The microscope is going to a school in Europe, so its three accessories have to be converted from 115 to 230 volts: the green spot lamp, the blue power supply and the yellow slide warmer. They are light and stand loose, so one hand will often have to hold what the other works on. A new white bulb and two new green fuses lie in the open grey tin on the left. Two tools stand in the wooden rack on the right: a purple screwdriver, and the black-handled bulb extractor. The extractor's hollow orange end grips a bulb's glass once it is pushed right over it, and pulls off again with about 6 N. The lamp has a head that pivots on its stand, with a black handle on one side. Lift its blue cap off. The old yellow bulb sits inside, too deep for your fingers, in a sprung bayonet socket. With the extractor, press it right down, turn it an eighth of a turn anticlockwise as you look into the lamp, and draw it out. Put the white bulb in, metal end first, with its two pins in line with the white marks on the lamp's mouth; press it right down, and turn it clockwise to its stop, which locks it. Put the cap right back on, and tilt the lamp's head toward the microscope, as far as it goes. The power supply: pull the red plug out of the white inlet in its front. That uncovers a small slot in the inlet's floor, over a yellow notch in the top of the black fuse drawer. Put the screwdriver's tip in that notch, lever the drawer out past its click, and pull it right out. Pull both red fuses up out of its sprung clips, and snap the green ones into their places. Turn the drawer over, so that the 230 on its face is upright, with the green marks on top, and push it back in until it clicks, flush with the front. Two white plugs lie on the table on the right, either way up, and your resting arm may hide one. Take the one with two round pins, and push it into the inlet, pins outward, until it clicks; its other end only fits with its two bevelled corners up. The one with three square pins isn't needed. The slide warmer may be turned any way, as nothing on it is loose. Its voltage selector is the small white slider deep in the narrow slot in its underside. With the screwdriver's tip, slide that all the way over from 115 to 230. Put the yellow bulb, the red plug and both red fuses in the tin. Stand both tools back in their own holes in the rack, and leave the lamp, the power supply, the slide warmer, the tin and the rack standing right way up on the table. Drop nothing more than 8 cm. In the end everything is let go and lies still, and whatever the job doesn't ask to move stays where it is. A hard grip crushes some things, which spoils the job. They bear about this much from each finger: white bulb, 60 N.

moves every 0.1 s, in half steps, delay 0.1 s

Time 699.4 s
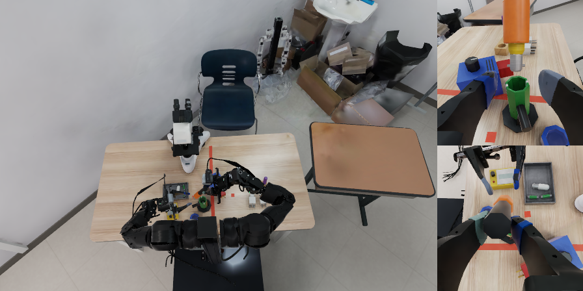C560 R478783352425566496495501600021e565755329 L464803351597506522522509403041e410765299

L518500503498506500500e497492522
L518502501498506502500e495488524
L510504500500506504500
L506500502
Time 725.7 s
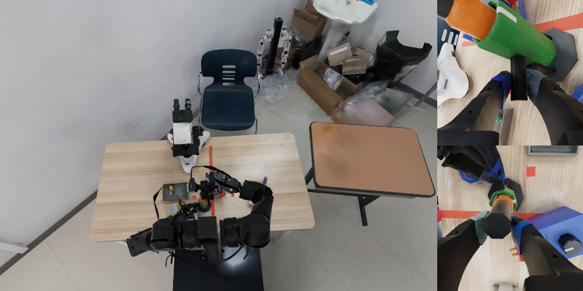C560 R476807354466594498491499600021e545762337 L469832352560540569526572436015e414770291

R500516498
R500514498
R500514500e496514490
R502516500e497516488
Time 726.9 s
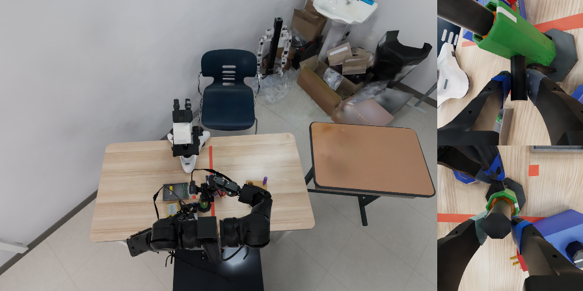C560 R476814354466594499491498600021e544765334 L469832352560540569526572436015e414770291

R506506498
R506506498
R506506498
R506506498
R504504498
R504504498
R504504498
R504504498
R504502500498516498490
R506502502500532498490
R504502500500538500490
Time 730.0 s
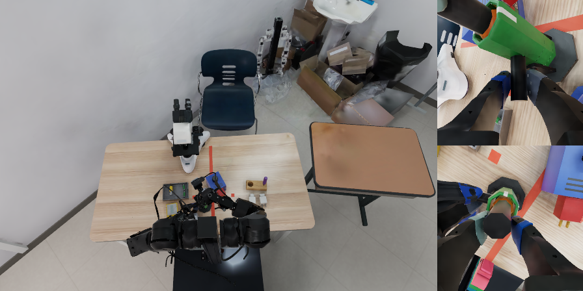C560 R477813353482594527582499558021e537776323 L470832352561540568526572435015e414770291

R500460508502502504490 L500490510504498498490
R496456508 L498492510
R492454508504500504490 L496494508
R492468508504500504490e495492512 L496494506
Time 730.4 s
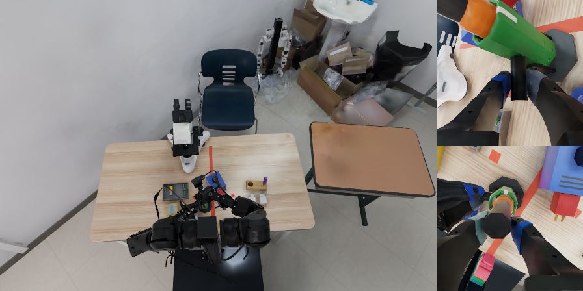C560 R477807353483595527582499557021e536775325 L470832351562540568526572435015e414770291

R494470510504488504490 L496494506
R498470508504478504490 L496496506
R500468510506478504490 L496496506
R498476508504488504490 L496496506
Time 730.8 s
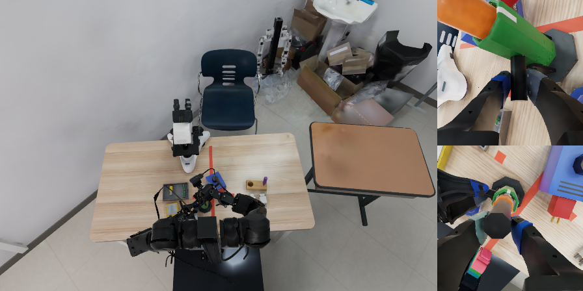C560 R477804353479595525575499567021e537773327 L470832351561540568526572435015e414770291

R498478508504490504490 L496496506
R496476508504486504490 L498496504
R498474508504484504490e515474529 Le504504490
R498472510504484504490e519468533 Le504504490
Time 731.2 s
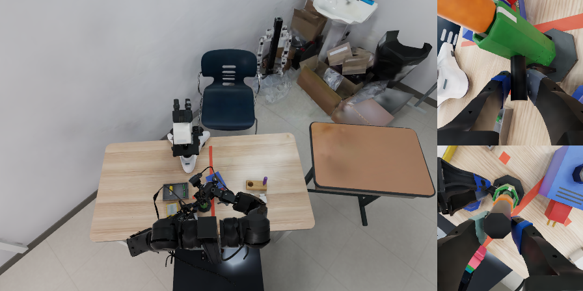C560 R476801353476595521568501573021e538771329 L468832353560540570526572436015e414770291

R501476512506490502490 L506498498
R498482508506496502490 L510498496
R496488506 L506498496
R496490506
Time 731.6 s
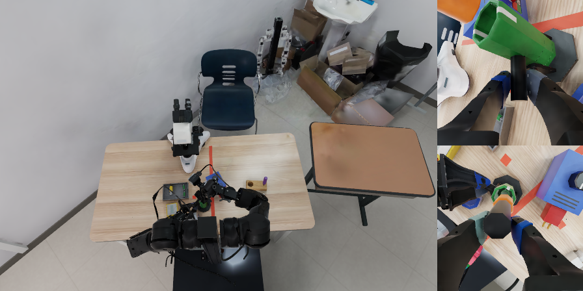C560 R477799354475594522565499576021e540769332 L469832352560540569526572436015e414770290

R496490504
R496490504
R496492504
R498494502
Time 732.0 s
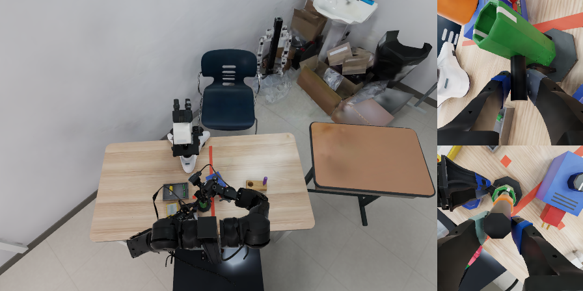C560 R476799354475594523565499576021e540768332 L469832352560539569526572436015e414770290

hold
hold
hold
hold
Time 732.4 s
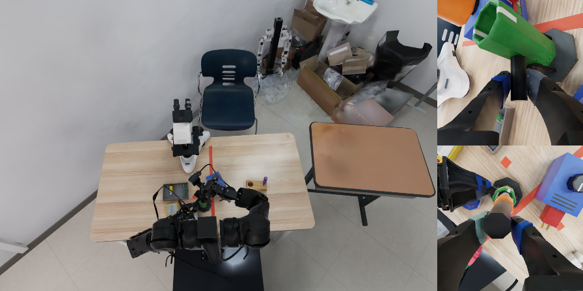C560 R476798354474594523564499577021e541768332 L469832352560539569526572436015e414770290

R527502513500508500490 L500500500500500500528
R555504524498518500490 L500500500500500500528
R547504522498516500490 L498502500500500500521
R545508518498516502490e544486494 L483500485498498500500
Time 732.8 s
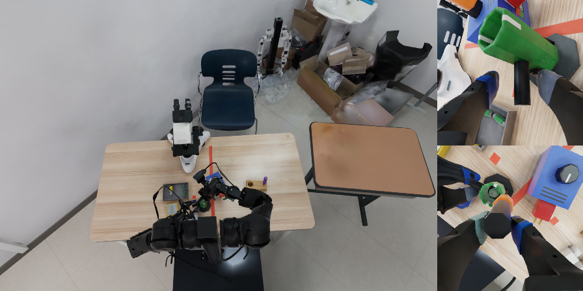C560 R484799358477594525570498571021e546767331 L470831353561538569527573437041e414769289

R553510522500518502490e552484490 L469492475496496500500
R575514535502522496490 L462490464496496500500
R569516529500520498490 L477494471492490494500
R569518529498522500490 L491500478489486485500
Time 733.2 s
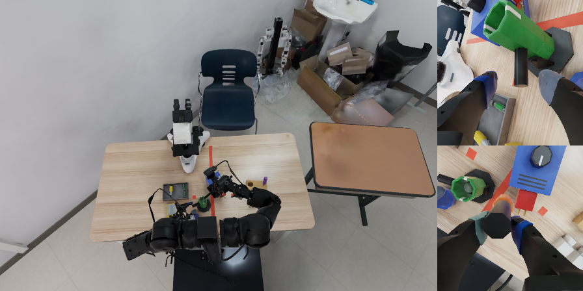C560 R495801363479594528579499562021e555765328 L464829348559538571531571436041e412767287

R571520527498522500490 L497502482489484483500
R547514518498514500490 L497504488492490490500
R549516518498514498490 L499504488490490490526
R557518525498518500490e529486483 L498506490489486485526
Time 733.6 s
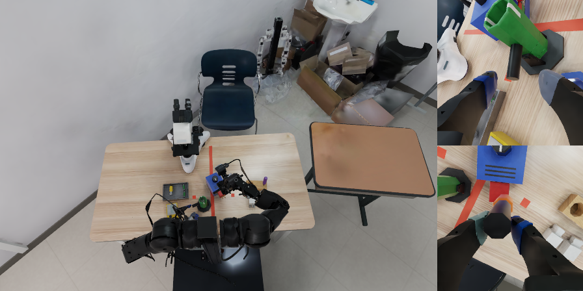C560 R504803367481594529584501554021e562764324 L464828346557536574543563436053e412766283

R575524531498524498490e533484479 L501508484487486483514e513506475
R575522531498524498490 L501508484487486483500e513506473
R573520531498522498490 L495510484485482485500
R575518531498522498490 L497510484487484485500
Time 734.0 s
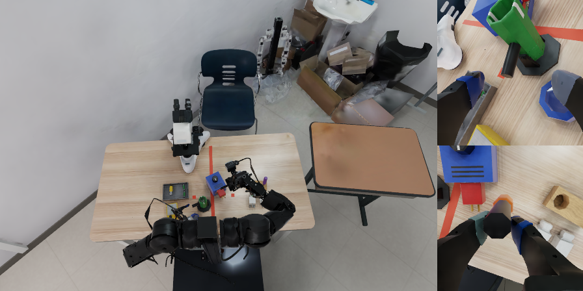C560 R518807373486594531591500540021e566762321 L464829343553536577557552437067e414767280

R575520531500524500490 L501508484487484483500
R575520529498524500490 L499508486487484483500
R575522527496522498490 L499508484487486483500
R575520529498524498490 L501506484485484481500
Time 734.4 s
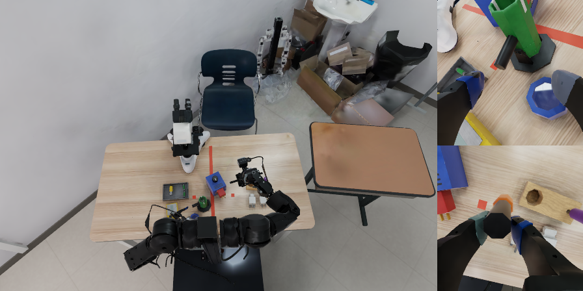C560 R531810379491594532596500527021e569760318 L464830341548536580569540440067e415768277

R571520525498524500490 L501508482485482479500
R557518519498518500490 L501506486489486483500
R530526505498508498490 L499508484485484483500
R506534496 L497508482483478477500
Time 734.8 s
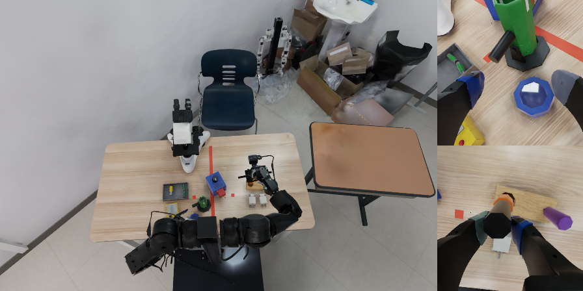C560 R541813383495594533599500516021e570760317 L463831339543537582581525446067e417768274

R500536494 L503508478481478475500
R496532494 L503510478481478475500
R500520496 L501516486485482481500
R502512496 L500522490491488488500
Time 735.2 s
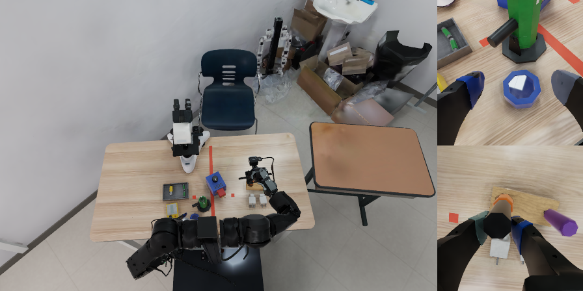C560 R541817383495594533599500515021e569761317 L464832336537539584590505458067e419769271

R502506498 L496522494492492494500
R502506498 L496520496492494496500
R502506496 L498516502
R502506498 L500518506
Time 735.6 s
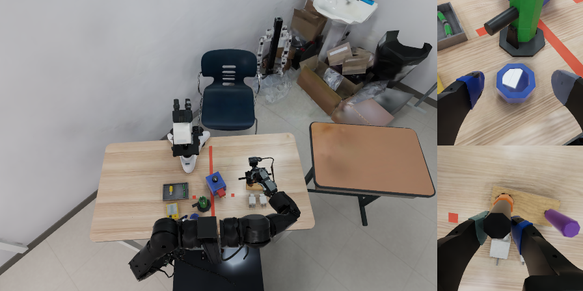C560 R541818383495594533599500515021e569761317 L464835335535541584592500461067e422770270

R502504498 L500516508500500500500
L500512504
L498508500
L498504498
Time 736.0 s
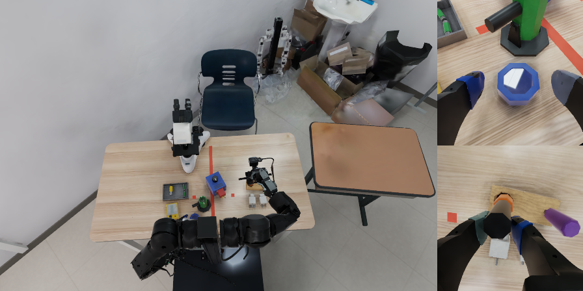C560 R541818383495594532599500515021e569761317 L464837337535541584592500462067e423772271

hold
hold
R496502498500498502490
R492504496502496502490
R494508498
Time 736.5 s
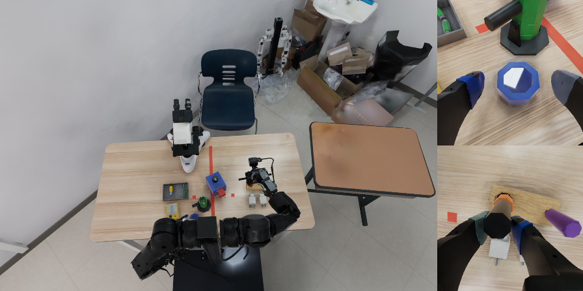C560 R541819382494594533599500516021e569762317 L464837336535541584592500462067e423772271

R498512498
R500512500
R502516498
R502516500
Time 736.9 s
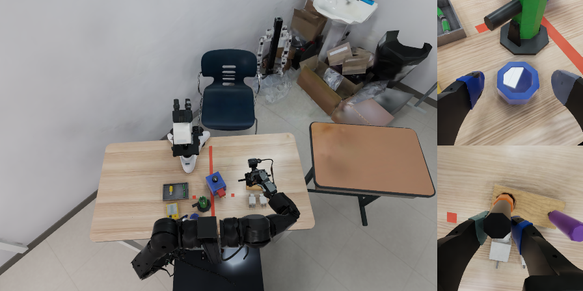C560 R541821382494594533599501517021e568762316 L464837336535541584592500462067e423772271

R500512498
R500512498
R500514500
R500514500
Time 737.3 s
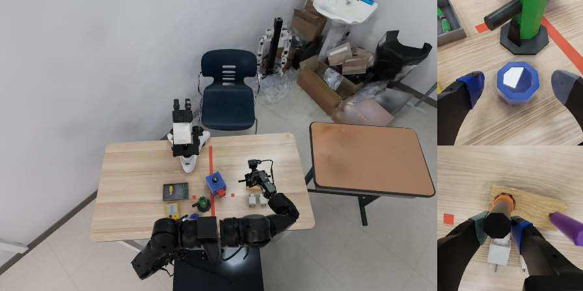C560 R541824382493594533599501517021e568763316 L464837336535541584592500462067e423772271

R500512500
R500514500
R500512498
R500508498
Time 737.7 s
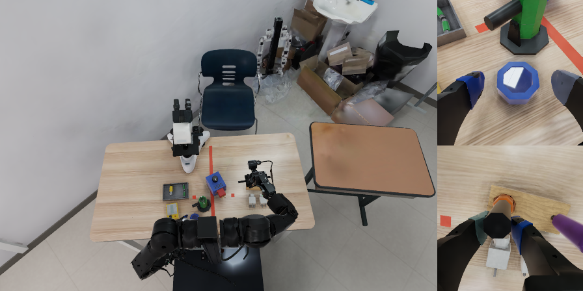C560 R541826382494594533599501517021e567764316 L464837336535541584592500462067e423772271

hold
hold
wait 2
R500500500500500500526 L504512502
R500500500500500500526 L508524504
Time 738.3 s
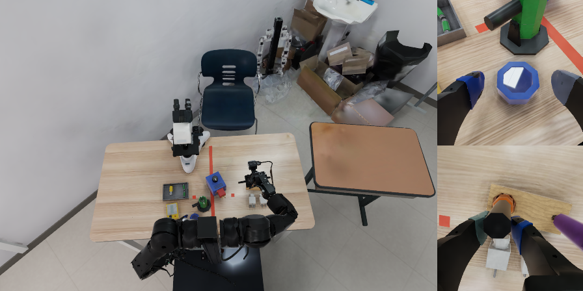C560 R541826382494594533599501517025e567764316 L464838336535541584592500462067e424772272

R500482502500502500521 L508528504
R502470502 L506524504
R500464506 L504518504
R504470506 L504512502
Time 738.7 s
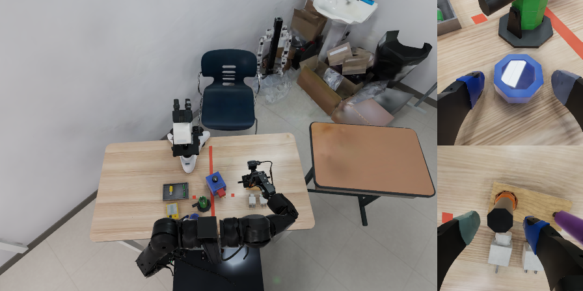C560 R540824381494595532599501517046e567763316 L465843337534542584593500462067e427775273

R502474506 L504506502
R502478502 L504504500
R502478504 L504502500
R502478502 L504500500
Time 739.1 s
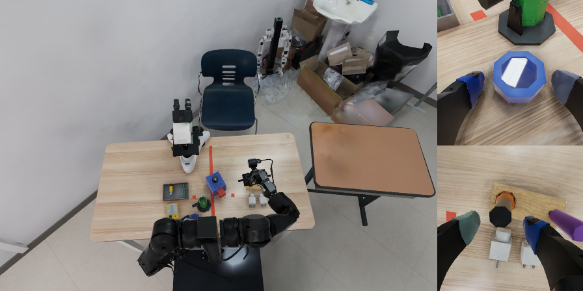C560 R540820382494594532599501517046e569762317 L465844338534542584593500462067e428776274

R502478502 L504500500
R502478502 L504500500
R502484502 L504500500
R500490502 L502500500500502500460
